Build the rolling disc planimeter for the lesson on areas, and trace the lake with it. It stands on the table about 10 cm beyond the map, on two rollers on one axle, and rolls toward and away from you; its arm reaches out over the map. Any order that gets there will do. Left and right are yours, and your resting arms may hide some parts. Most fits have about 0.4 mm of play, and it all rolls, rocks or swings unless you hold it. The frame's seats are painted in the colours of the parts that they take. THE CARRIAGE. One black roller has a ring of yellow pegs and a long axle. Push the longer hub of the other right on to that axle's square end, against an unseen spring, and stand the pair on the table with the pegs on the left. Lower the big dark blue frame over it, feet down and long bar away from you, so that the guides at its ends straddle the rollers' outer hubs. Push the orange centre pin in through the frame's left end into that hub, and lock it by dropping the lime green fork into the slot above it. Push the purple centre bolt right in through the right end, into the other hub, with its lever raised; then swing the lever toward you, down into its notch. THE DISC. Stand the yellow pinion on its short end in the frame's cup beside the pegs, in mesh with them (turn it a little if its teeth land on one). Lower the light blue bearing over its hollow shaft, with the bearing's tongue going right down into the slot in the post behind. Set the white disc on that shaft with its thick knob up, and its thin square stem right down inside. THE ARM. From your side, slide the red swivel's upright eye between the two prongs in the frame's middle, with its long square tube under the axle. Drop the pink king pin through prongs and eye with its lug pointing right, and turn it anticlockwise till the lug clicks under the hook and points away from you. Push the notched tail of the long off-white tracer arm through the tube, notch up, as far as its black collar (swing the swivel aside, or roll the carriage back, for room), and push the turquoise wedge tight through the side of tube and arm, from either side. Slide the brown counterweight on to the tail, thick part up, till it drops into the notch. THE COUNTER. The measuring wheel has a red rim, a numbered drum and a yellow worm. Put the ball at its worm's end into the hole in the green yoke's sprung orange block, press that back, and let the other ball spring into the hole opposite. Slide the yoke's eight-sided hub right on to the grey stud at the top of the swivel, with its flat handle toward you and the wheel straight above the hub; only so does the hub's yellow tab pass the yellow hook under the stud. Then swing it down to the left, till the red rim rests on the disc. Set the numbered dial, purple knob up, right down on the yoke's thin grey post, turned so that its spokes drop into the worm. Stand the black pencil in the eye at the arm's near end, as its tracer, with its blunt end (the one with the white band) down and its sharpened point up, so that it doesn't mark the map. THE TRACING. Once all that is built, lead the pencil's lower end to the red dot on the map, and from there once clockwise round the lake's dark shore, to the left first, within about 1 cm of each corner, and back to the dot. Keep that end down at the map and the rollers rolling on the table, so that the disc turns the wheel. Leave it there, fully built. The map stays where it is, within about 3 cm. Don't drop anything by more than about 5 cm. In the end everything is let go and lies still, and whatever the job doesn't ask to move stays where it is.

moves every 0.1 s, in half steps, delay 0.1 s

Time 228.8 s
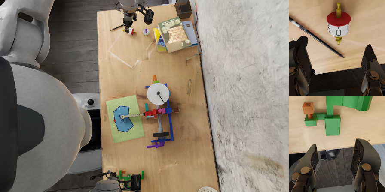C579 R463725189495600493499493400050e489596157 L480721391492600502476500403070e449590371

hold
hold
hold
hold
hold
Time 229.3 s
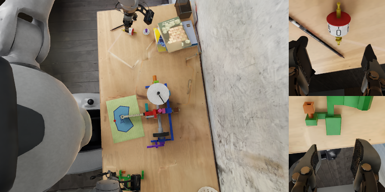C579 R463725189494600493499493400050e489595158 L480721391492600502476500403070e449590371

hold
R504522501503500472500 L499526498502502500500
R506544501507500446500 L497552495
R473548500507500463500 L491560496
R466546498503500478500 L494554499
R482538498500500490500 L496542499
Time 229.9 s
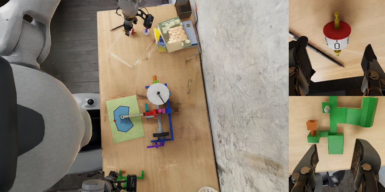C579 R466731189522598497498497400050e491610157 L479729390493600503475501403070e452595370

R487530501 L498534500
R497518503 L498522501
R499510504 L498512500
R497506503502500500460 L500506498500502502460
R497502503502500500460 L500502498500502502460
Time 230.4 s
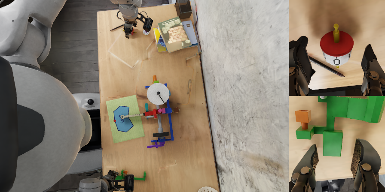C579 R464737189527596497497497400044e491620157 L479736390492600503475501403064e455601369

R498500501500500502463 L500500498500500500460
R498500501500500502476 L500500500500500500461
R498500501500500500476 L500500500500500500461
R498500501500500500476 L500500500500500500461
R507480504 L498478500
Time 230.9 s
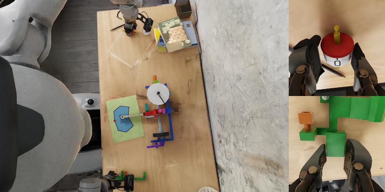C579 R464737189527596497497498400026e491618157 L479736390492600503474501403040e455601369

R518458504 L500456500
R529440532506500508490 L504444501
R532432555511500515490 L505446497
R546422585514498518490 L509446461496498499490
R546420599516498520490 L517446428492496498490
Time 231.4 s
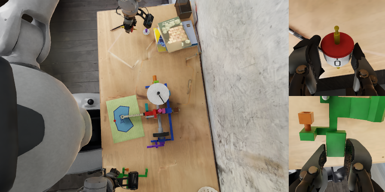C579 R467726196515599501497502400026e490604156 L479725389491600502475500403040e451593370

R548420610521498515490 L525446397488494497490
R545424612526498512490 L527448387488494497490
R536432616532496505490 L526450381488496497490
R531438618538498497490 L529450379488496497490
R514446623546498488490 L529450377488496497490
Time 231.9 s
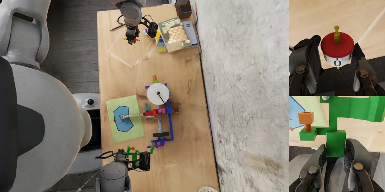C579 R474709221502598520498520402026e487589158 L484714366493600494480492402040e449582367

R505450627554498482490 L529450379488496497490
R491458623554498482490 L527450379488496497490
R488466618550500481490 L527450379488496497490
R490486602534500486490 L527450379488496499490
R490502586520498494490 L527450379488496499490e511490486
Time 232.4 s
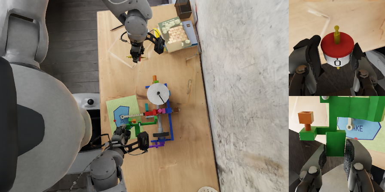C579 R477697255517576563507562422026e490598159 L491701332495598482487482403040e451575362

R502510577509498498490 L527452379488496497490e514492485
R510516572 L525452376486496497490
R506510545 L525452378488496497490
R500504516 L525452378488496497490
L518468389490498498490
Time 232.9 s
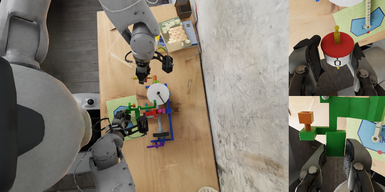C579 R477699270517572567509567426026e496607171 L498688302498596472492472404040e456573357

L515484403494500499490
L509504418
L507514428
L503520445
L502520455
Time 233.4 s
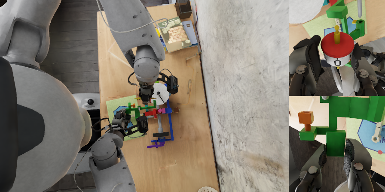C579 R477699270517572567509567426026e496607171 L501687282499595468493468405040e465573348

L502522474
L499522485
L499514494
L497506495
hold
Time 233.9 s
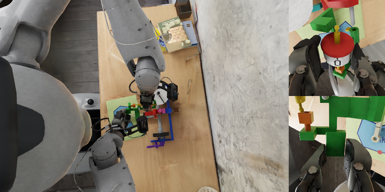C579 R477699270517572567509567426026e496607171 L501691275499595468493468405040e470577344

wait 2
L500502498497500503490
L500506498
L504506499497500505490
L504504499499500506490
L502502500
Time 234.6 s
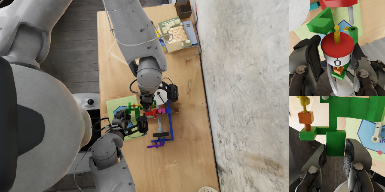C579 R477699270517572567509567426026e496607171 L501692275496594467494466406040e471578343

L496502499500498502490
L494500501
L492500500499498504490
L492500500
L492502500499498504490
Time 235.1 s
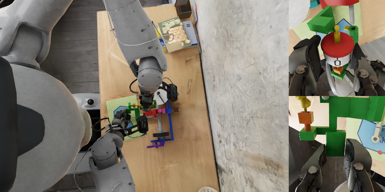C579 R477699270517572567509567426026e496607171 L500693275495594466495466406040e471578343

L494500501
hold
hold
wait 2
L494500501
L492500500
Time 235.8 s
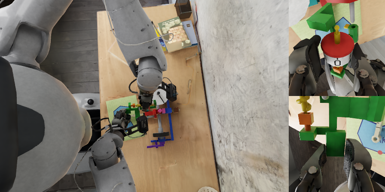C579 R477699270517572567509567426026e496607171 L499693275494594466497466406040e471578344

L492502500500498502490
L491502502
L493502503501496506490
L495504503500492508490
L499506504500492510490
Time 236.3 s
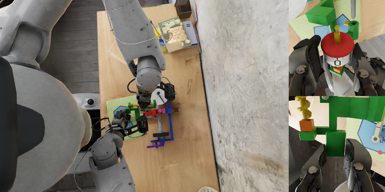C579 R477699270517572567509567426026e496607171 L498693275492594466499466406040e470578344

L497506503500492510490
L499506504500492510490
L497506503500492510490
L501504502501494506490
L506502501
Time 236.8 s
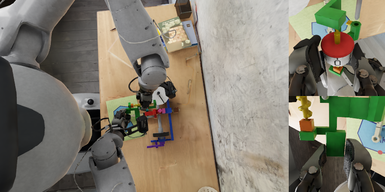C579 R477699270517572567509567426026e496607171 L497694276487593465510466407040e471580345

L506502501
L506502501
L506502499
L510502500
L508500502
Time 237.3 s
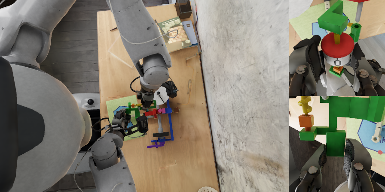C579 R477699270517572567509567426026e496607171 L499694276486593465511466407040e472581344

hold
hold
hold
L502500500500502500517
R502500500 L502500500500500500517
L504474507500500498514
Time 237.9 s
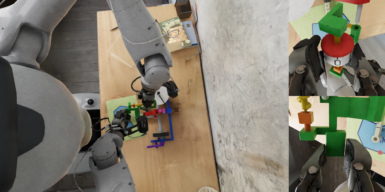C579 R477699270517572567509567426026e496607171 L499694276486593465510466407046e472580344

L508448516
L519448525496510483500
L524466530493520470500
L519490533491526459493
L521504532491532451493
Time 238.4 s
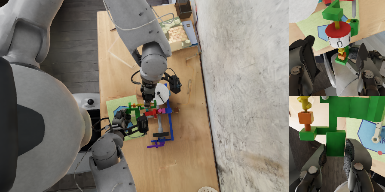C579 R478699270518572567509567426026e496607171 L503685281497593462495462408054e465576350

R500496498514500501490 L517516533488538446488
R499492494529500501490 L521522534488542440492
R499498485532500504490 L518528537488542438491
R495498485530500505490 L518530537486542437494
R502498484530502503490 L515534539485540441500
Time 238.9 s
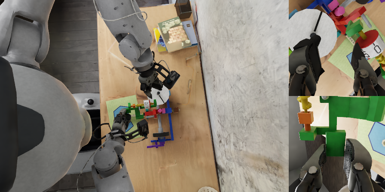C579 R478696270516557581510580441026e494611164 L510689288530579447441472425039e456580361

R499496485530500503490 L515534539487538441500
R499504487516500504490 L516538528492530455500
R502508492 L512544517495522470500
L513544499496512483500
L513544489499504494500
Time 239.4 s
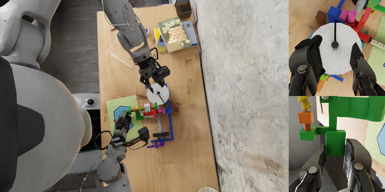C579 R478696268515544589509589455026e492615158 L515697294541558430415497447037e456592366

L511544480
L513542480
L507526487
L503510497
L502500500500500498464
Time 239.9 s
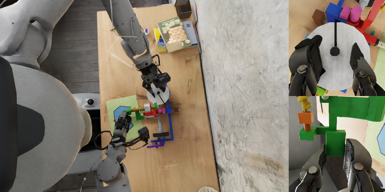C579 R478696268515544589509589455026e492616158 L517705290541558429414498448037e463599363

L502500500500500498464
L500500500500500500477
L502502500500500500488
L502500500500500500489
L500500500500500500489
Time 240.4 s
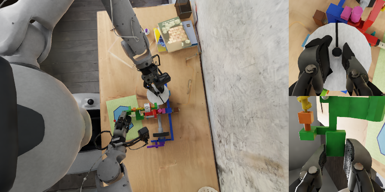C579 R478696268515544589509589455026e492616158 L517705290542557429414499448013e463599362

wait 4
R502498500
R506496499501502502490
R510494500
R514494501500500502490
R514494503
R514496503
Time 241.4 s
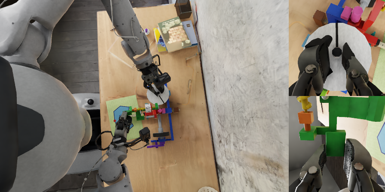C579 R479696268514544589506589455026e491615157 L517705290542557429414499448013e463599362

R510498502
R510498502
R518496502
R528496505
R532496505
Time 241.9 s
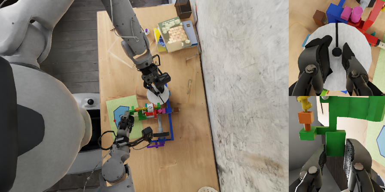C579 R482696268514544589506589455026e491614157 L517705290542557429414499448013e463599362

R532498505
R530498505
R530498505
R527498506498500500490
R523498506494502499490
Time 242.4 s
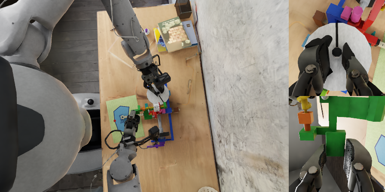C579 R488696269514544589506589455026e492613158 L517705290542557429414499448013e463599362

R517502506489500495490
R513502507486500497490
R508502508482500496490
R506502508481500495490
R505500505488500497490
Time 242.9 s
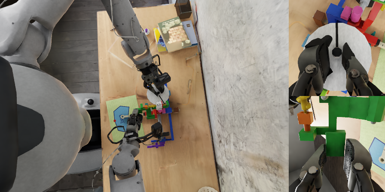C579 R490697270515554583507583445026e493609161 L517705290542557429414499448013e463599362

R506498501
R506498501
R506498501
R506498501
R506498501
R506498501
R506498499
R504498499
R504498501
R504498501
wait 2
R501506502482500496490
R501512506465498494490
R500514508456496494490
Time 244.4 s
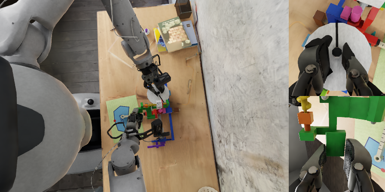C579 R491698271515563576509576435026e494605166 L517705290542557430414499448013e463599362

R500514508456498494490
R500514508456498494490
R498516508456496494490
R498514508463496493490 L500500500500500500519
R496512507470498495490 L500500500500500500519
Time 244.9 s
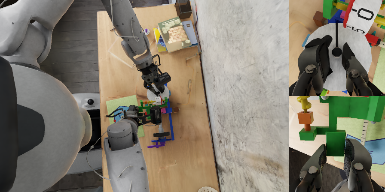C579 R491701272518587546512545411026e496597184 L517705290542557429414499448014e462598363

R495510503474498496490 L489476520500500500515
R491510502478498497490 L482450543
R489512502480498499490 L483454572504488507500
R489512502480496499490 L487468587508480516500
R489512502478496499490 L492492611514468526500
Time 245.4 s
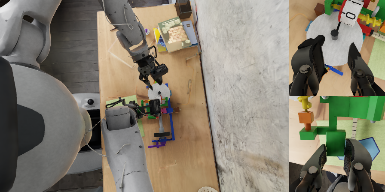C579 R491703273522594526513524404026e495594198 L512698299541561432417495445030e454592368

R490512500478498499490 L496508629519460533500
R490512500480498499490 L495516634520456538506
R490512498479498501490e477482562 L497516635522456536506
R490512498477498501490e472480565 L497516635522458536507
R493512496476498498490 L494516636520458538500
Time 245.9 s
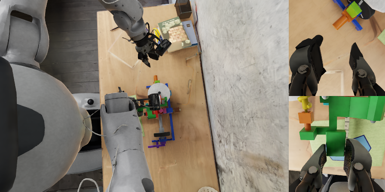C579 R491705273523597511513508401026e493593209 L509702328538581456442483420035e443584371

R493510496486498499518 L494516636522458536500
R492508498496498501518 L494518636522458536500
R494480492500498502515 L492518636522458538500
R492454490e485450486 L492520638522458538500
R501456461501500504500e487440468 L495520632522460538500
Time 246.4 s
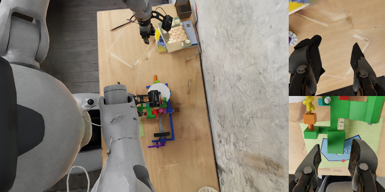C579 R492704273525597502514498401041e490590215 L506706361517597482482485403038e448581368

R514472433 L494522630522460538500
R524490399 L496540594516472526500
R525500387 L498560559511482515500
R525506376e490458428 L496542526504492507500
R525506378e481456432 L498516510
